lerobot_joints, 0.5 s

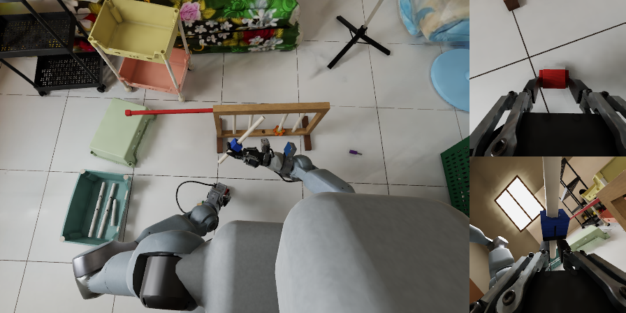R joints -42 69 -33 61 69 11 -64, 351 149 292, 7 97 25, 80 10 -60, 15. L joints 76 -44 23 -97 -48 14 -29, 245 176 15, 47 -16 -87, -33 -95 0, 52. Camera 75 114 1201, 28 1 -96, 6 -100 0
{"right_j1.pos": -42.0, "right_j2.pos": 69.4, "right_j3.pos": -32.9, "right_j4.pos": 60.8, "right_j5.pos": 68.6, "right_j6.pos": 10.7, "right_j7.pos": -64.0, "right_grip.pos": 15, "left_j1.pos": 76.3, "left_j2.pos": -43.8, "left_j3.pos": 23.1, "left_j4.pos": -97.5, "left_j5.pos": -47.6, "left_j6.pos": 14.4, "left_j7.pos": -28.6, "left_grip.pos": 51}

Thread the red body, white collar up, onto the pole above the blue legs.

{"right_j1.pos": -42.0, "right_j2.pos": 69.4, "right_j3.pos": -32.9, "right_j4.pos": 60.8, "right_j5.pos": 68.6, "right_j6.pos": 10.7, "right_j7.pos": -64.0, "right_grip.pos": 0, "left_j1.pos": 80.3, "left_j2.pos": -35.6, "left_j3.pos": 20.7, "left_j4.pos": -110.1, "left_j5.pos": -52.4, "left_j6.pos": 14.2, "left_j7.pos": -27.5, "left_grip.pos": 10}
